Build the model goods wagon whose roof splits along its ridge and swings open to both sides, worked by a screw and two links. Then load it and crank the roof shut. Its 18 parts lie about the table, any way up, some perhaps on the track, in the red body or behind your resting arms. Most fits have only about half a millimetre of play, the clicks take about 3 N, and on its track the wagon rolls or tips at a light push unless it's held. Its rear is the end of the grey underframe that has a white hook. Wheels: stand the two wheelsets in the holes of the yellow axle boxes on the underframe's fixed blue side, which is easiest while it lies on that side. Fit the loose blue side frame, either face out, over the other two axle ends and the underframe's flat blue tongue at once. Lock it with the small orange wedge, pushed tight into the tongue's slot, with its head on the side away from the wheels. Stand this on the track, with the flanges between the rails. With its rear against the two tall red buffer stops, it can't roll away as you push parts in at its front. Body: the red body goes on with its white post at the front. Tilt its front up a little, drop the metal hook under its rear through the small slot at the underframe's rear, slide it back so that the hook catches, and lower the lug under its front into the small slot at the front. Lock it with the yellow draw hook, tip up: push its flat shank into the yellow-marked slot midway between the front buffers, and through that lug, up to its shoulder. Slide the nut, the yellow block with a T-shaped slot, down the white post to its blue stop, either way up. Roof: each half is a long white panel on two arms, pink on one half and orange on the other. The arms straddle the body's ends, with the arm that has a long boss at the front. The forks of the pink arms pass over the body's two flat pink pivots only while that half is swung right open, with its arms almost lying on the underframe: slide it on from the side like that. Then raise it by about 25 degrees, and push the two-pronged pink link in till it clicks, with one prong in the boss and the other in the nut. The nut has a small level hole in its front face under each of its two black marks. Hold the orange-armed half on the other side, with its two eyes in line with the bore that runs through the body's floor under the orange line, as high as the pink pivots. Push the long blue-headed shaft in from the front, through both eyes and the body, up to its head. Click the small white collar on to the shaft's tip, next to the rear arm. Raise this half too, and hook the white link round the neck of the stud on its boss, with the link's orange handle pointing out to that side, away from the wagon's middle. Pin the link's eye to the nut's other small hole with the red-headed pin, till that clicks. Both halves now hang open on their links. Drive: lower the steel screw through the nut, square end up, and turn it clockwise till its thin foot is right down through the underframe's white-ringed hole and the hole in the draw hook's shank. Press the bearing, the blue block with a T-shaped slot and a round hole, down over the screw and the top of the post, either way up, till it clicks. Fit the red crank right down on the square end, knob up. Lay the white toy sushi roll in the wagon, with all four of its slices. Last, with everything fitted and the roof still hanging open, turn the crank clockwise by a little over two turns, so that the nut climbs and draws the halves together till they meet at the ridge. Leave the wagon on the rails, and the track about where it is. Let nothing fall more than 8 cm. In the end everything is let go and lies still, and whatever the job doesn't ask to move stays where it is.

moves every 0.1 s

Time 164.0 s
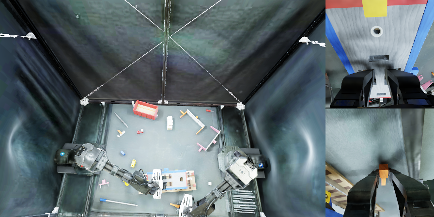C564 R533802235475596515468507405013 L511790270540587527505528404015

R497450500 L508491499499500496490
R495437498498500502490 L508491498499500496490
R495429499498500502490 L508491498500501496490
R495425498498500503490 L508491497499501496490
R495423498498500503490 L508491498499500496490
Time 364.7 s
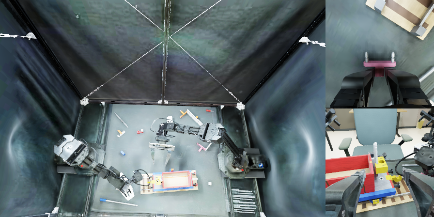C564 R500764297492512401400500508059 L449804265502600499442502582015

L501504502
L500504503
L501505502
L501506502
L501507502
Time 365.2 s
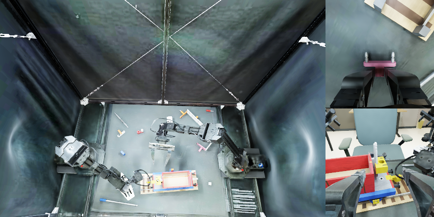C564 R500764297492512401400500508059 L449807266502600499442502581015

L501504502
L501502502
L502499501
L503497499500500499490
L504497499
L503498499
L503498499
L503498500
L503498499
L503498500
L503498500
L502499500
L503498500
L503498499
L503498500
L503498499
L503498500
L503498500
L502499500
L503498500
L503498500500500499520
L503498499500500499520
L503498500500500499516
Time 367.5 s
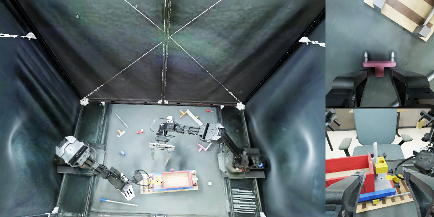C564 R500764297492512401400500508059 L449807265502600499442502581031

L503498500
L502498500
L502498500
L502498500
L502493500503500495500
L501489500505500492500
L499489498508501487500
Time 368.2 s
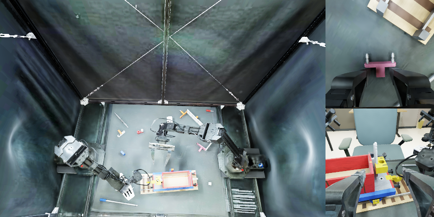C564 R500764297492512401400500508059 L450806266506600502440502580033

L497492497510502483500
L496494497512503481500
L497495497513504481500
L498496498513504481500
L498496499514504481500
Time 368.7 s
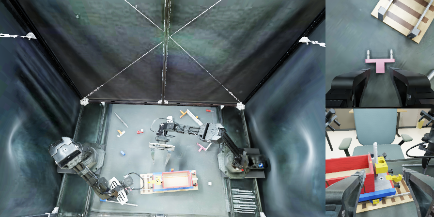C564 R500764297492512401400500508059 L448805265534592520440505580033

L498498500515504481500
L498499500515503481500
L498498500516503481500
L498498501516503481500
L499497501511502488500
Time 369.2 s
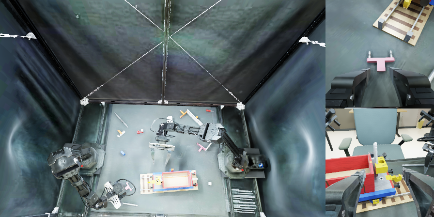C564 R500764297492512401400500508059 L446806264558573536442505582033

L500497500505502494500
L502497501502501498500
L502497501
L501498501
L501498501
L502497501
L502497500
L502497500
L501498501
L501498500
L502497501
L502497500
L502497501
L501498501
L501497501
L502497500
L501498501
L503500501501499498500
L505502501501498498500
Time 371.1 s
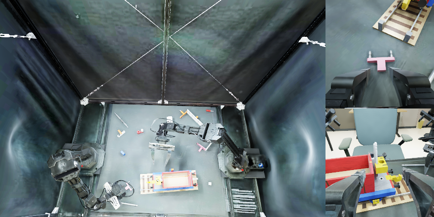C564 R500764297492512401400500508059 L446806264560571538443504582033

L507502500501497498500
L507503499501496499500
L507503501500495499500
L506502501500496499500
L504501501
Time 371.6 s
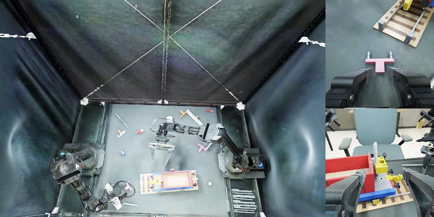C564 R500764297492512401400500508059 L448808264559569542440503580033

L503501501
L502501502
L501500501
L502500501499499500466
L502500501499499500466
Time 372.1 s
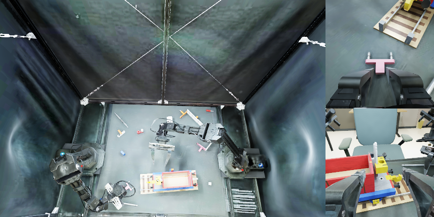C564 R500764297492512401400500508059 L448808265558569542439503579020

L501500500499500500480
L501500500499500500486
L501500500499500500486
L501500500499500500486
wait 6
L501489500
L501478500
L502470500503506500490
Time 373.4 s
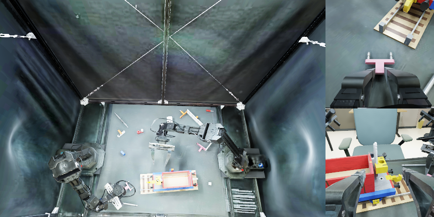C564 R500764297492512401400500508059 L448805264558570541440502580015

L505468500507512500490
L507470500510515501490
L508472499512517501490
L512473499513516501490
L515473498513516501490
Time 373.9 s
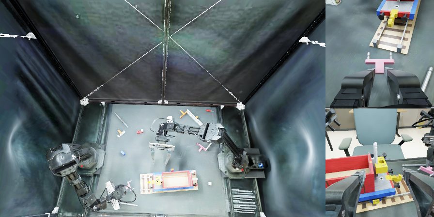C564 R500764297492512401400500508059 L451795265563567540457487589015

L519472496513515501490
L523472495513513501490
L527474496514512501490
L529476496515511501490
L529480497516510502490
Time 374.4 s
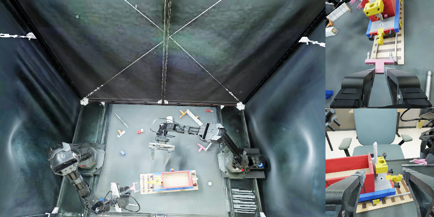C564 R500764297492512401400500508059 L459786264568562540479464591015

L530482497517509502490
L530485497517508503490
L528487498516507503490
L521489498510504501490
L518491498506502499490
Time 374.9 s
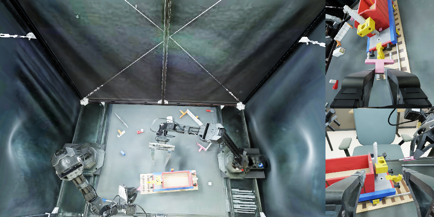C564 R500764297492512401400500508059 L470782263569556546494441581015

L518492498504501499490
L517493498503500499490
L515493499502499498490
L514493499502500498490
L513493498502500498490
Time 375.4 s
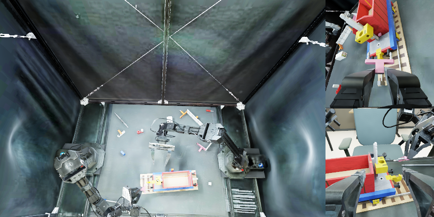C564 R500764297492512401400500508059 L475782263569554548495437577015

L513493498502500499490
L513492498
L510492499
L507492499
L505492499
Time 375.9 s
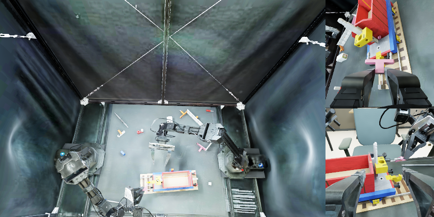C564 R500764297492512401400500508059 L478782262568554550496435576015

L505492499
L505492499
L505492498
L505492499
L504492499
L504492499
L504493499
L503494500
L503494500
L503494499
L503494500
L503494499
L503494499
L503494500
L503494499
L503494500
L503494499
L503495499
L503494500
L503494499
L503495500
R504501507505502494500 L504495501
R507501514510505488500 L504496502500500499490
R510500520513507484500 L505497503501499500490
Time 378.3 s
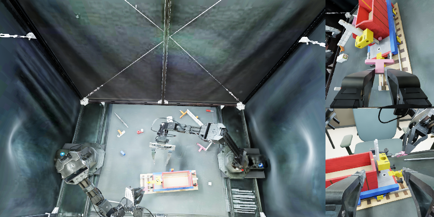C564 R501764299492519402401509510059 L478782263568554550496435576015

R513500525514509483500 L505498504
R516500524513510483500 L504498502
R517501524513511483500 L503497500
R519501522512511484500 L503496499
R520502523512512484500 L503496500
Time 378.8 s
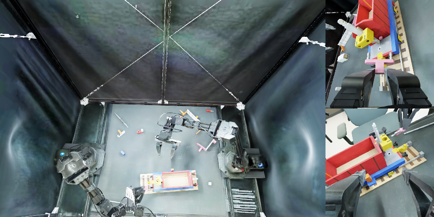C564 R507764307485540410409531529059 L479782264567554551496434575015

R523503522512512484500 L502496499
R524503523512513484500 L502496500
R526504522511514485500 L502496499
R527504522511514485500 L503496500
R528504521511514485500 L502496499
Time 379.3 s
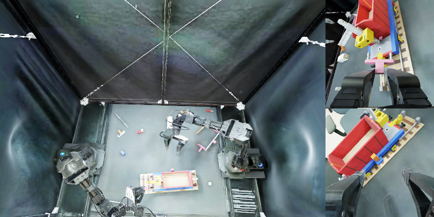C564 R518764315481559421427544551059 L479782264567554551496434575015

R530505522511515486500 L503495500
R531507521511516486500 L502496499
R532507521511516487500 L502496499
R533508520510517487500 L502496499
R534508520510517487500 L503496499
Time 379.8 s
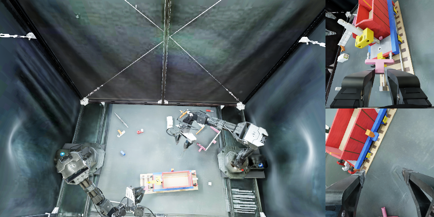C564 R531765323477574437451547574059 L479782264567554551496434575015

R534509520510518488500 L503496499
R535510520510518488500 L502496500
R536511519510518489500 L502496500
R537511518510518489500 L502496500
R537512518510519490500 L502496500
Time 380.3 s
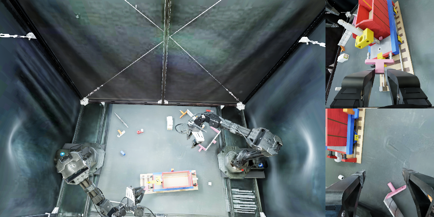C564 R547767329475586456482541590059 L479782263567554551496434575015

R538513517510519490500 L502496500
R538514517510519490500 L502496500
R538514516510519490500 L502497500
R539516515510519491500 L501497500
R539516515510519492500 L501497500
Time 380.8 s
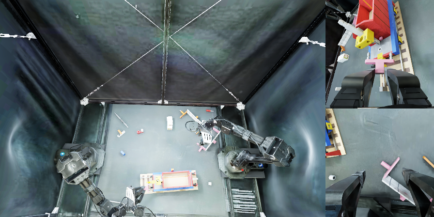C564 R563770335476594477514527595059 L479782264568554551496434575015

R540518513510520492500 L501497500
R540519513510520492500 L501497500
R540520511510520493500 L501496499
R541522510510520493500 L501497500
R540523508508519493500 L501498499
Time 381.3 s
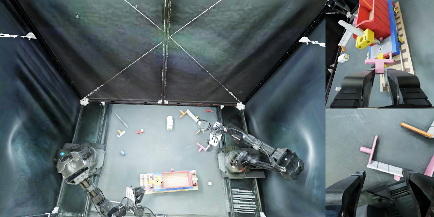C564 R580776338480598499545510589059 L479782264568553551495434575015

R536522505505516493500 L501498499
R531520504503513494500 L501498499
R520515503502508495500 L501498499
R517514502499507495475 L501498499
R515514501497506495475 L501498500
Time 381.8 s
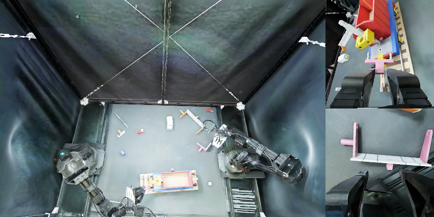C564 R590781338485599506558504581043 L479782264568553551495434575015

R515514501496507495485
R514513501496506495500 L501497499
R513513500496505496500 L501498500
R512512499497504496500 L501498500
R510511499497504496500
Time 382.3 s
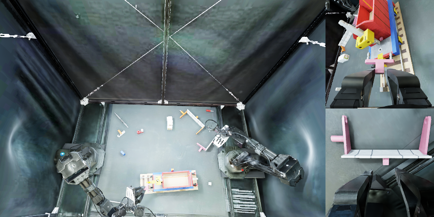C564 R595784339489599504565504576035 L479782264568553551495434575015

R510511499497503496500 L501497500
R510511500496504496500 L501498500
R508509501497503497500 L501498500
R506508500498501497500 L501498500
R504506500498500497500
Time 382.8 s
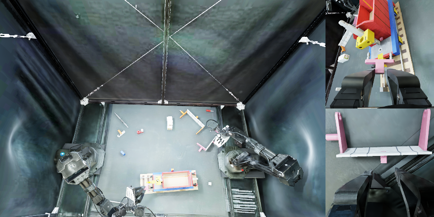C564 R597786339490599503567505574035 L479782264568553551495434575015

R503506500498500497500 L500498499
R503506500498500497500
R503506500
R503506500
R503506500
R503505500
R503506499
R503506500
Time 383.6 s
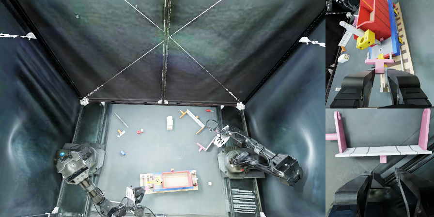C564 R597786339491600503568504574035 L479781264568553551495434575015

R503506500
R503505500
R503505500
R504512499498500497500
R505519498498499497500
R504522498498500497500
R503522499497500498500
R503521499498500498500
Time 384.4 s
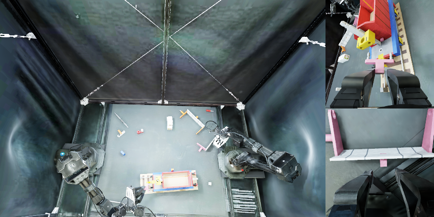C564 R597791339491600502568504574035 L479781264568553551495434575015

R503521499498500498500
R503520499
R504519498498499498500
R504516498498499498500
R503514498498500498500
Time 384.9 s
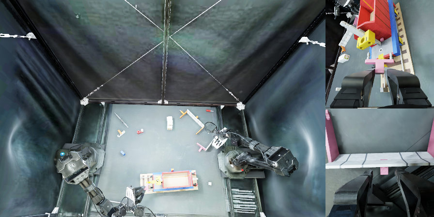C564 R597796339491600502567505574035 L479781264568553551495434575015

R504514498498500498500
R504514497498499498500
R504513498498500498500
R504510498498500498500
R505507498498500497500
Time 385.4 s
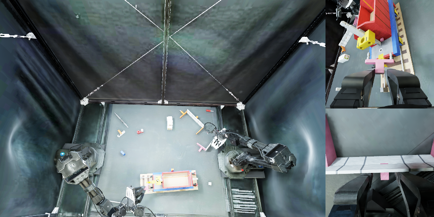C564 R596799339491600502568505574035 L479781264568553551495434575015

R504505499
R502503500499499498500
R502503500499499499465
R502503501499500499465
R502504500499500498479
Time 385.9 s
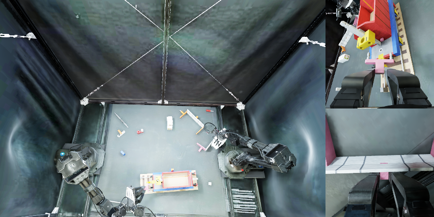C564 R596799339491600502567505574012 L479781264568553551495434575015

R502504501499500498489
R502504501499500499489
R503504500499499498489
R503504500
R502504500
R502504500
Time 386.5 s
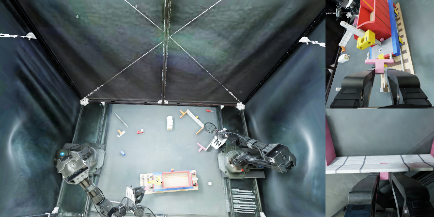C564 R597799339491600502567504574012 L479781264568553551495435575015

R502504501
R501504500
R502504500
R502504500
R502504500
R502504500
R502504500
R502503500
R502503500
R501504500
R502504500
R502504500
R502504500
R502504500
R502504500
R502492501
R501480500
R498468501501500501490
R495463502503499502490
R486460502507496506490
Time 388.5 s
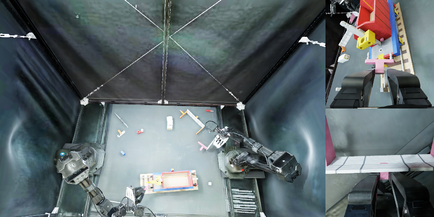C564 R597790339491600503567504574012 L479781264568553551495435575015

R478459501511493510490
R470457498513492513490
R466455496514493516490
R463454489510495517490
R463452484506498517490
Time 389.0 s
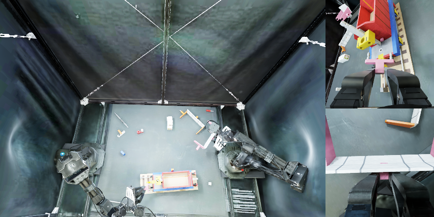C564 R585770334468593518560504580012 L479781264568553551495435575015

R463453477501498516490
R464454471498497515490
R466458466495497512490
R467460462493496510490
R472467463493496507490
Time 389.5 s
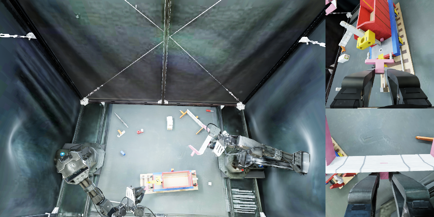C564 R573753320450586511555522581012 L479781264568553551495435575015

R476474466493496504490
R479479470493497502490
R479482470493497500490
R479483468493498499490
R480485467493498498490
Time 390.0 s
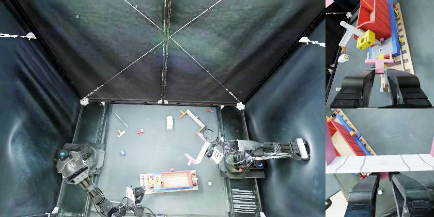C564 R565745306448585498552534579012 L479781264568553551495435575015

R480486465493498497490
R480487465493499496490
R480489464494499495490
R481491464495501495490
R481492463495502494490
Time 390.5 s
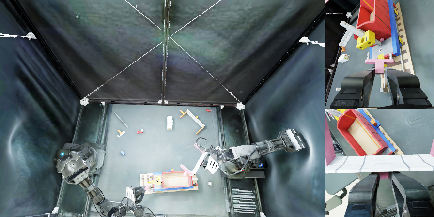C564 R557742291455588488555539574012 L479781264568553551495435575015

R482493463495502494490
R481495463496504494490
R481497462496506494490
R482498462497506494490
R482500462498507494490
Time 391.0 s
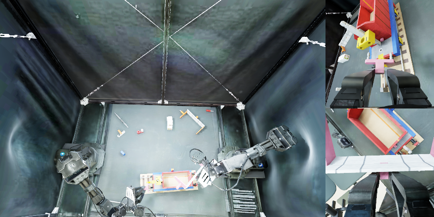C564 R551742275464592485566537565012 L479781264568553551495435575015

R482501463498509494490
R482502464498509494490
R482505465499511494490
R482507464499513494490
R484507468500511496490
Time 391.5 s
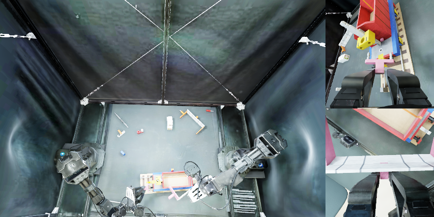C564 R545745260472595487580530552012 L479781264568553551495435575015

R483509470500513496490
R483512469501516495490
R487509477501512497490
R487511479502512497490
R485514478502516497490
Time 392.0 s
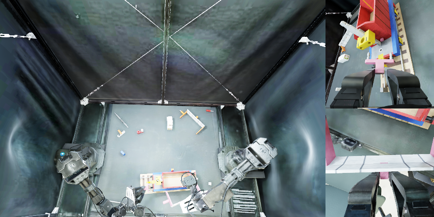C564 R539753247479598494593522531012 L479781264568553551495435575015

R484520478503520496490
R484522478504520496490
R485527482504515496490
R485528486505510497490
R487527490504507497490
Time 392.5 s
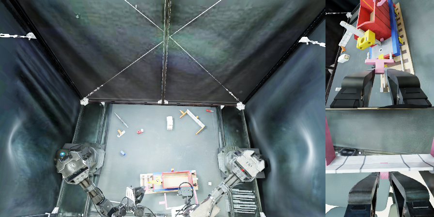C564 R534766238488599505599512507012 L479781264568553551495435575015

R490514494503503499490
R492510497502501499490
R493509499502501500490
R493510501502501500490
R493507501502501500490
